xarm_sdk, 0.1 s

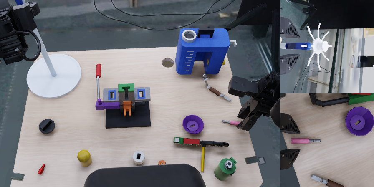R 440 -375 33, 4 13 -99, 95 -31 0, 35. L 653 296 372, 84 22 -49, 26 -96 1, 38. Camera 19 0 906, 54 -3 -84, -5 -100 0
right.set_servo_cartesian([439.5, -375.1, 32.7, -179.9, -7.6, 72.1])
right.set_gripper_position(280)
left.set_servo_cartesian([652.6, 295.9, 372.2, 178.4, -60.5, 16.6])
left.set_gripper_position(298)

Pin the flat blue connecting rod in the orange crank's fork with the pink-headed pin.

right.set_servo_cartesian([439.4, -373.0, 24.4, -179.8, -7.6, 72.3])
right.set_gripper_position(290)
left.set_servo_cartesian([658.5, 297.8, 365.3, 178.7, -60.2, 16.4])
left.set_gripper_position(301)
